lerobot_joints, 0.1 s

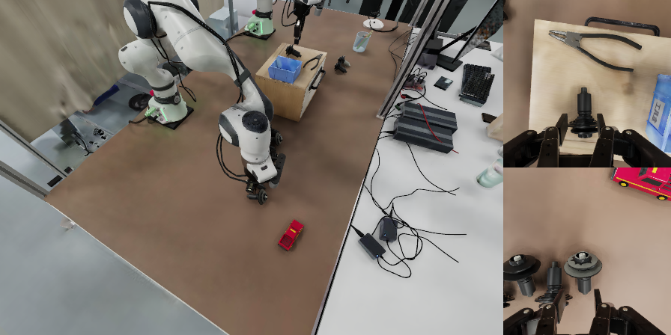R joints -17 35 -4 -99 3 132 -34, 627 -758 92, 0 0 -100, 22 -98 0, 41. L joints -47 34 -6 -70 3 102 -63, 466 -26 296, 0 0 -100, 19 -98 0, 42. Camera 845 -1142 858, -29 49 -82, 87 49 -2
{"right_j1.pos": -17.3, "right_j2.pos": 34.9, "right_j3.pos": -3.7, "right_j4.pos": -98.6, "right_j5.pos": 2.8, "right_j6.pos": 132.4, "right_j7.pos": -34.3, "right_grip.pos": 47, "left_j1.pos": -46.9, "left_j2.pos": 34.2, "left_j3.pos": -5.8, "left_j4.pos": -69.6, "left_j5.pos": 3.5, "left_j6.pos": 102.0, "left_j7.pos": -62.6, "left_grip.pos": 48}

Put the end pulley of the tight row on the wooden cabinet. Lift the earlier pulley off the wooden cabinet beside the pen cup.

{"right_j1.pos": -17.7, "right_j2.pos": 38.1, "right_j3.pos": -3.3, "right_j4.pos": -98.7, "right_j5.pos": 3.0, "right_j6.pos": 136.9, "right_j7.pos": -35.6, "right_grip.pos": 48, "left_j1.pos": -46.9, "left_j2.pos": 34.6, "left_j3.pos": -5.6, "left_j4.pos": -73.6, "left_j5.pos": 3.6, "left_j6.pos": 107.2, "left_j7.pos": -64.2, "left_grip.pos": 48}
